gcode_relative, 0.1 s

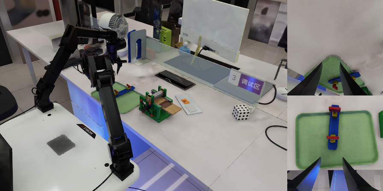R 274 122 62, 48 -5 -88, -8 -100 2, 51. L 442 252 62, -1 0 -100, 75 -66 0, 40. Camera -377 -765 754, 61 57 -55, 68 -73 0

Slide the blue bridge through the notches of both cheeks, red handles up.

T1 G91 G1 X2.9 Y-0.6 Z-2.7 A0.0 B0.0 C0.2 S50.6
T2 G91 G1 X0.0 Y0.0 Z0.0 A0.0 B0.0 C0.0 S41.0
